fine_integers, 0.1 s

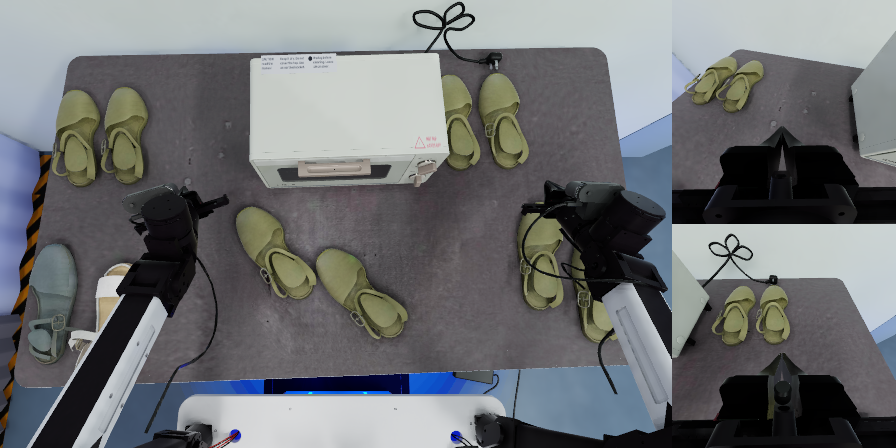R 486 -427 108, 78 0 -63, -3 -100 -3, 0. L 494 305 108, 76 24 -61, 30 -96 -1, 0. Camera 298 14 761, 18 -1 -98, -3 -100 1
48596,-42737,10771,-28174,634,-13505,0,49350,30467,10797,-26732,-3991,-13114,0

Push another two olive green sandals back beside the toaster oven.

46652,-43201,10689,-28408,1320,-13459,0,47528,27924,10523,-26817,-4256,-12846,0
